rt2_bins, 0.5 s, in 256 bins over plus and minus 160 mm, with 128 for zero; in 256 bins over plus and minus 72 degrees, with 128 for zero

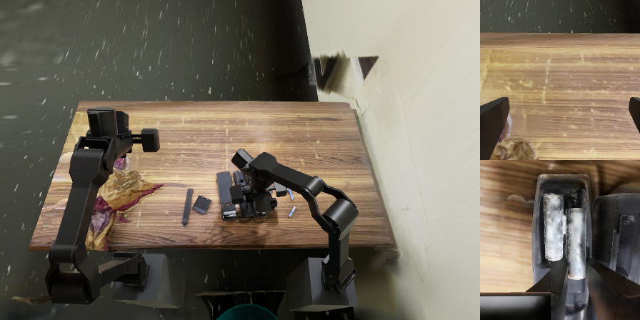R 258 -70 36, -1 -1 -100, -20 98 0, 11. L 350 309 289, 76 1 -64, 2 -100 1, 86. Camera -127 -8 972, 50 0 -86, 2 -100 1

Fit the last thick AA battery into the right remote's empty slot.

0 128 128 127 128 128 128 185 128 128 128 128 128 128 0
